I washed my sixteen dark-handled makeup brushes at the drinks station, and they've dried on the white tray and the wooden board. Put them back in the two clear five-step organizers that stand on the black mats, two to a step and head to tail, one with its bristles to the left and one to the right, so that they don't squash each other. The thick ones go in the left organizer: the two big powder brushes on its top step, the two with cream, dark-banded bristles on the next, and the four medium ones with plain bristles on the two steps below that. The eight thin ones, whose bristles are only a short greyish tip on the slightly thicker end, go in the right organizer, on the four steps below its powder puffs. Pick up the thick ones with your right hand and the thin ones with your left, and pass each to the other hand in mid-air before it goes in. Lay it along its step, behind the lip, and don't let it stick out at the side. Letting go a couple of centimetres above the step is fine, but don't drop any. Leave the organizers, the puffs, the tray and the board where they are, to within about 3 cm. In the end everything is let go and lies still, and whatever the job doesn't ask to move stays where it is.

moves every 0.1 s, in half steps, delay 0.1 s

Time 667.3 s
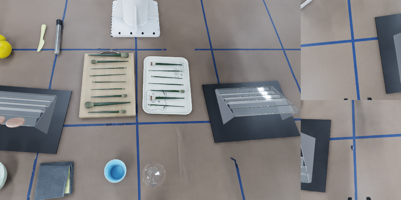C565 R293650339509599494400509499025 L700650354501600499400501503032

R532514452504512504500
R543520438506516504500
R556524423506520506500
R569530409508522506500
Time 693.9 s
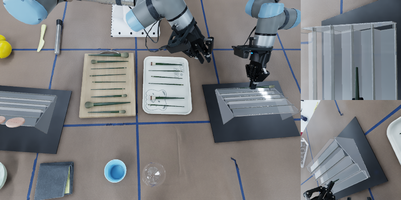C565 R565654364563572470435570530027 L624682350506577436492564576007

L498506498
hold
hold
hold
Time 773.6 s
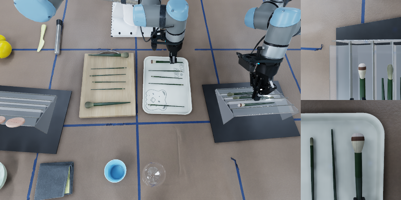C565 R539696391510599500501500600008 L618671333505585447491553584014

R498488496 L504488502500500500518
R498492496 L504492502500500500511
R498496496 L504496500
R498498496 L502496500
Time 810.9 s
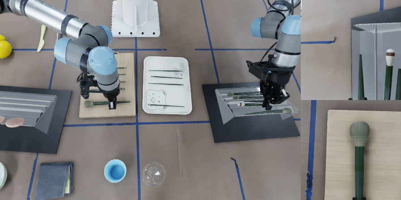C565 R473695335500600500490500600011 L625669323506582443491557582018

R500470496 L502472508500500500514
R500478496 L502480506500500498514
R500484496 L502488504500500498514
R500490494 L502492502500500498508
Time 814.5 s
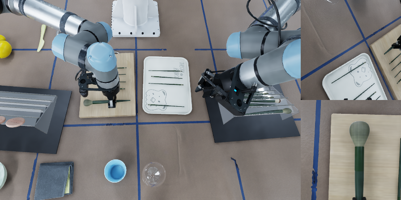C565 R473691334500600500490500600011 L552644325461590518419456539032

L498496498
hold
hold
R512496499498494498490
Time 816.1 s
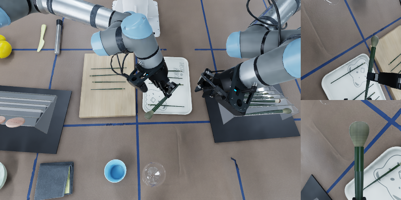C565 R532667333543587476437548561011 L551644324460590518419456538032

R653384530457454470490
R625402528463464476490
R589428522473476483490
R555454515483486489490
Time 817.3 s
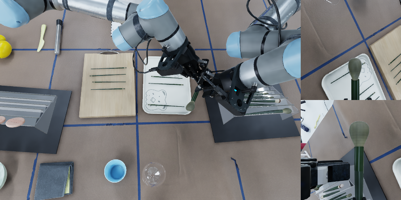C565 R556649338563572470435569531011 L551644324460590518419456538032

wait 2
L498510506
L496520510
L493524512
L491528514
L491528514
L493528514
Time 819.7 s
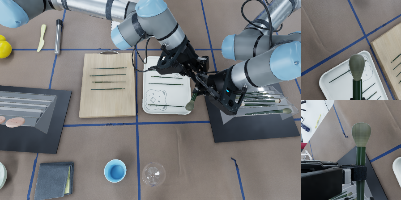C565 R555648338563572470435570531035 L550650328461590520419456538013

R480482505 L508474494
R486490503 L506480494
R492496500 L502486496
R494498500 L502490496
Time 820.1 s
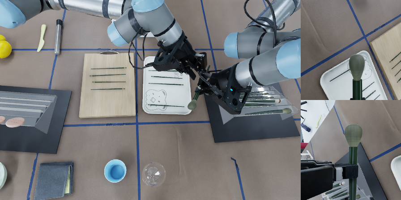C565 R553645339563571470436570531035 L551647327461590520419456538013

R496500498 L500492496
L500494496
L500494498
L500496498
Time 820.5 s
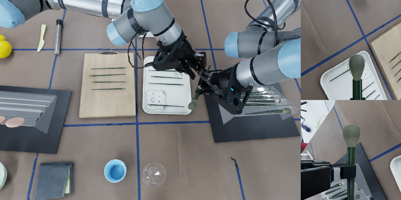C565 R552645339563572470435570531035 L551647327461590519419456538013

hold
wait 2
L506504500498502500490
L518512499492506498490
L538524496486514497490
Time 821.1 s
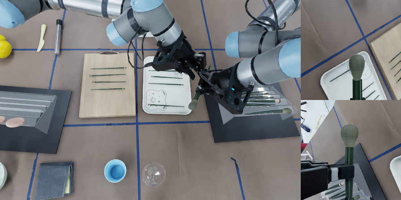C565 R552645339563572470435570531035 L551646327461590519419456539013

L566540493476524493490
L593554491468534490490
L617564488463544486490
L639570489457552482490
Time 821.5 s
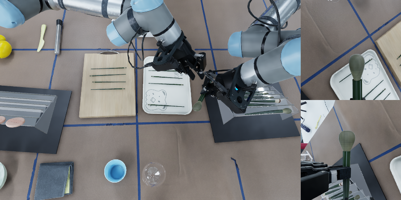C565 R552645339563572470435570531035 L558650326464592514422462549013

L655572488453560478490
L669570490451566474490
L679568491451572470490
L682560495454574466490
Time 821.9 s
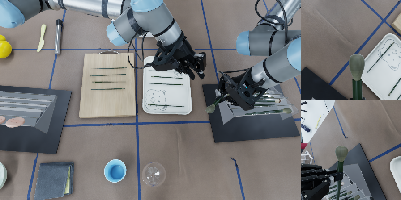C565 R552645339563572470435570531035 L576658324474597504434480572013

L682554497458574462490
L678544501462572462490
L668536502466568460490
L652526506472562463490
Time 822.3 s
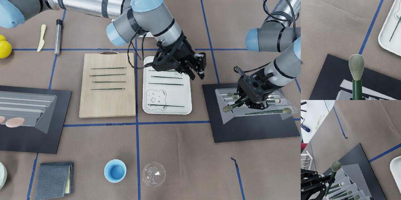C565 R552645339563572470435570531035 L597665324488599491458503591013

L632520507476554467490
L608512505481544471490
L580508506487532479490
L552506505493520486490
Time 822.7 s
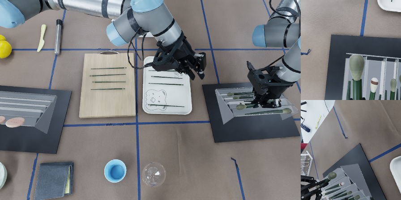C565 R552645339563572470435570531035 L613667324499598482482518597013

L530504503496512492490
L516502501498506496490
L508502500
L504502500
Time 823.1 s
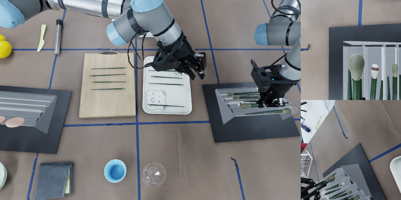C565 R552645339563572470435570531035 L618668324502598480489520597013

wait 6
R486506495500498502500
R451520484500490508500
R394540467497480514500
R320562447497470522500
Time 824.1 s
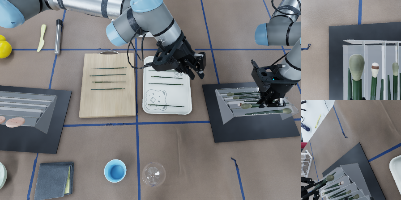C565 R550646339563572471434569530035 L619668324502598479490521597013

R249576435497458526500
R284562447497464522500
R236558451499458522500
R299538466499468516500
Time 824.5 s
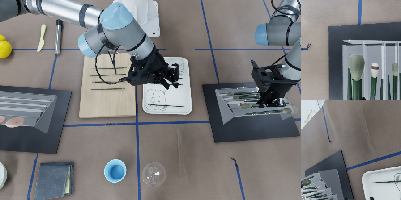C565 R527654333559578479424563519035 L619668324502598479490521597013

R245534473501460516500
R194524487503452516500
R244516493503460512500
R203502509505454510500
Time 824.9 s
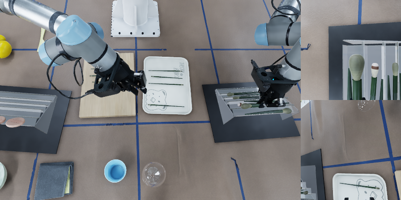C565 R497659329556582489418557506035 L618668324502598479490521597013

R281496513504466506500
R246482531506460504500
R227468550506458500500
R277470545506466500500
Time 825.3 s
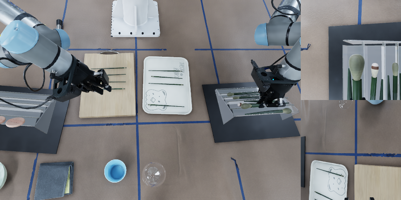C565 R466659331554584501416554493035 L618668324502598479490521597013

R273458561506464496500
R288452570506466494500
R306450572506470492500
R345456562504476492500
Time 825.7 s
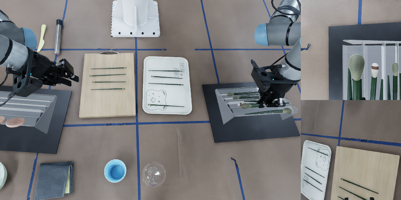C565 R439654338554584511418555481035 L618668324502598479490521597013

R396468545502484494500
R439480527502490496500
R467488514
R482494507
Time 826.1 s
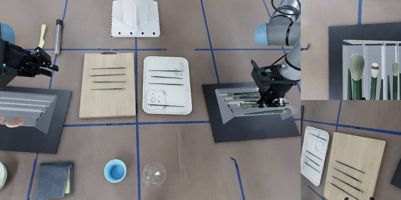C565 R424650344555582517422557476035 L618668324502598479490521597013

R490496502
R492498500
R494500500
hold
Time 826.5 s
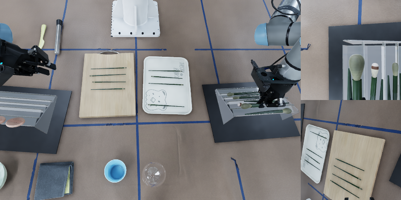C565 R423649345555582518422558475035 L618668324502598479490521597013

hold
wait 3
L502508500
L504518498
L504528498
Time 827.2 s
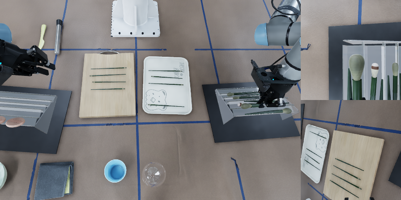C565 R422649344555582518422558475035 L618668324502598479490521597013

L504536498
L504534498
L502528498
L500520498
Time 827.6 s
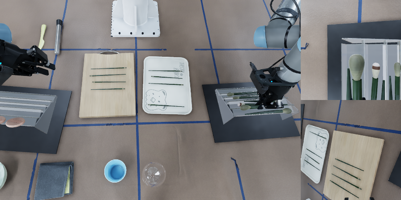C565 R422649344555582518422558475035 L619671324502598479490521597013

L500512500
L500508500500500500514
L498506500
hold
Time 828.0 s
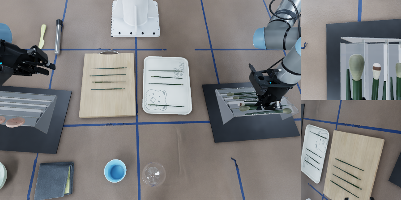C565 R422649344555582518422558475035 L619673324502598479490521597013

hold
L500490502
L500480502500500500490
L500468504500500500490
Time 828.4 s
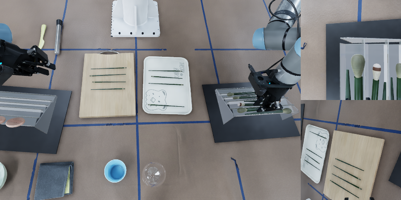C565 R422649344555582518422558475035 L619674324502598479490521597027

L502460504500500500490
L504454504
L504452504500500500495
L504452504
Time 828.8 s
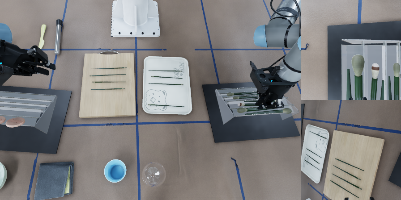C565 R422649344555582518422558475035 L619670324502598479490521597017

L502454504
L502458504
L502464504
L502472504
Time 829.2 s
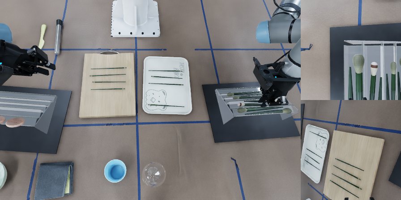C565 R422649344555582518422558475035 L619664325502598479490521597017

L504482502
L504488502
L504492502
L504494500
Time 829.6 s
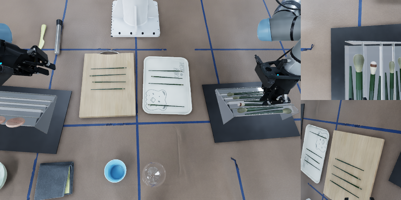C565 R422649344555582518422558475035 L619662325502598479490521597017

L502496500
L502496500
hold
hold
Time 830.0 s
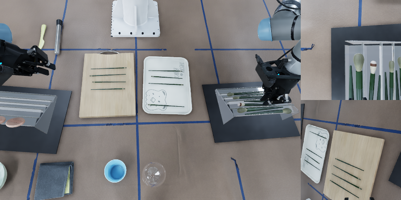C565 R422649344555582518422558475035 L619662325502598479490521597017

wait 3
L498502500
L496504502500504498500
L490506502500510498500
L482510503502518496500
L474514505502526494500
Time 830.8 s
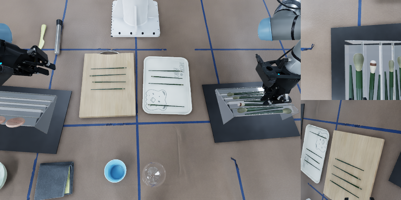C565 R422649344555582518422558475035 L619662325502598479491521597017

L464516504502534492500
L458520506504540492500
L450524508504548490500
L443526509504556490500
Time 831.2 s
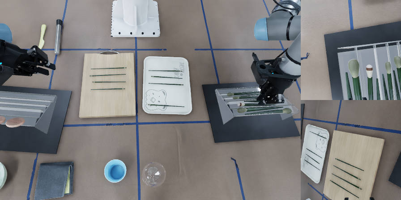C565 R422649344555582518422558475035 L615663326502598480504520598017

L437530513505562488500
L431532515505568486500
L425534518507574486500
L419536520507580486500
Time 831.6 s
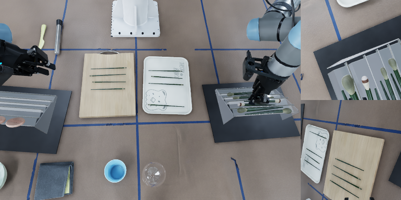C565 R422649344555582518422558475035 L608666327502598481529517594017

L415538524507584486500
L409540525507588486500
L404542529507592484500
L402542533507596484500
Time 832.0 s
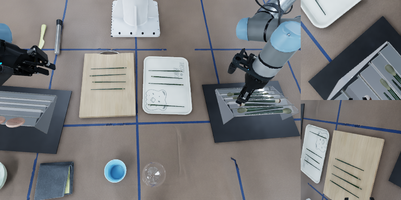C565 R422649344555582518422558475035 L598671330502599484560512579017

L398544537509600484500
L396544541509602486500
L394544543509604486500
L394542547509606488500
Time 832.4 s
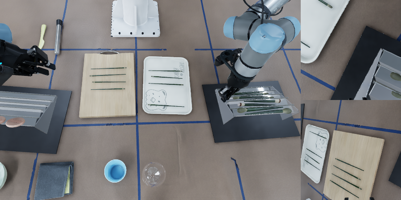C565 R422649344555582518422558475035 L586676334502599486588505548017

L391542551509608488500
L391540555509608488500
L391540557509608488500
L391538559508608490500
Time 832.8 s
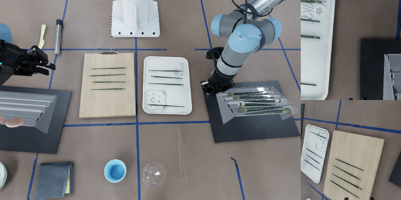C565 R422649344555582518422558475035 L573681340501599489600500505017

L393538561508606490500
L395536563508606492500
L397534565506604492500
L401532567506602494500
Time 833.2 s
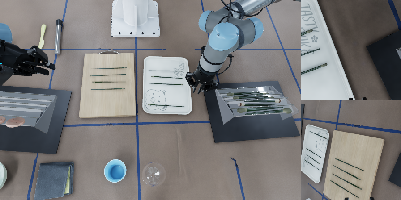C565 R422649344555582518422558475035 L560685347501600492592496461017

L403530567506600494500
L407528567506596494500
L411526566506592496500
L417524566506588496500
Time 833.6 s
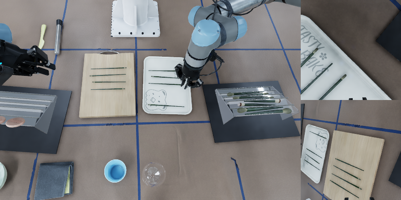C565 R422649344555582518422558475035 L549688355500600494568496427017

L421522564506584496500
L427520560506578498500
L431518559506574498500
L437516555506568498500
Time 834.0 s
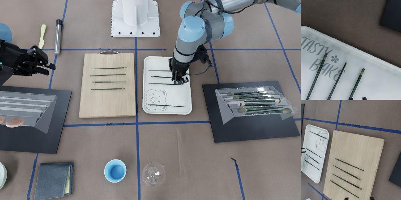C565 R422649344555582518422558475035 L539691362500600497539497408017

L443514549504562498500
L450512546504554500500
L456510540502546500500
L464510534502538500500
